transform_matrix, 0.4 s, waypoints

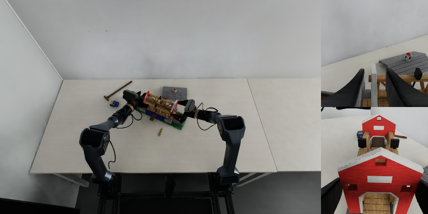R 405 -74 126, 43 87 -25, 89 -45 1, 92. L 470 131 190, 86 -44 -25, -46 -89 0, 25. Camera -170 17 1070, 53 0 -85, -1 -100 -1
right matrix: 0.107 0.895 0.433 0.405 0.229 -0.446 0.865 -0.074 0.968 0.006 -0.252 0.126; gripper: 0.092
left matrix: 0.225 -0.455 0.861 0.470 -0.110 -0.890 -0.442 0.131 0.968 0.005 -0.250 0.190; gripper: 0.025

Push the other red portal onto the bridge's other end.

right matrix: 0.117 0.892 0.436 0.404 0.227 -0.452 0.863 -0.074 0.967 -0.001 -0.256 0.119; gripper: 0.051
left matrix: 0.224 -0.456 0.861 0.470 -0.110 -0.890 -0.442 0.131 0.968 0.005 -0.250 0.190; gripper: 0.026
